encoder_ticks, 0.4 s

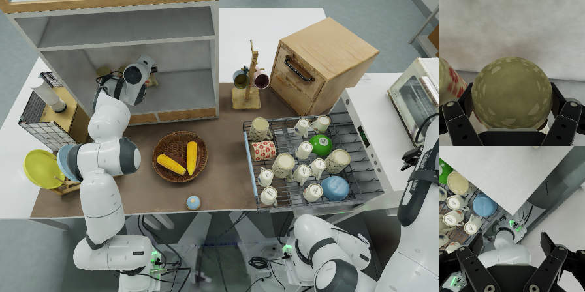R joints -34 -46 -10 -115 -9 69 4, 137 -585 431, -1 0 -100, -73 -68 1, 88. L joints -3 38 1 -80 23 167 -30, 896 372 183, 76 12 -64, 16 -99 0, 80. Camera -89 18 1090, 49 -2 -87, -5 -100 0
1664,1520,1929,736,1948,2830,2091,88,2010,2485,2063,1136,2311,3952,1703,80

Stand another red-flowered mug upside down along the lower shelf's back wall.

1664,1520,1929,736,1948,2830,2091,88,2009,2481,2064,1130,2313,3950,1698,44
